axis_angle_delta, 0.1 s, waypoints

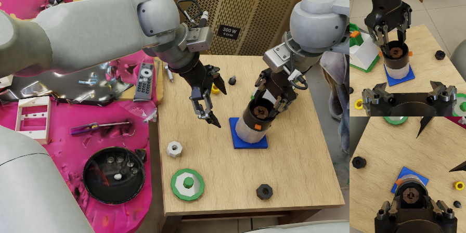R 463 -153 120, 0 0 -100, 88 47 0, 44. L 461 -50 126, -19 -61 -77, -95 30 0, 93. Camera 3 205 869, 50 -16 -85, -9 -99 14

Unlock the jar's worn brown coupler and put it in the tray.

right position: 0.0 0.0 -0.7; rotation: -0.66 0.53 -0.53 0.2; gripper: 4.3
left position: 0.1 0.0 0.1; gripper: 9.4
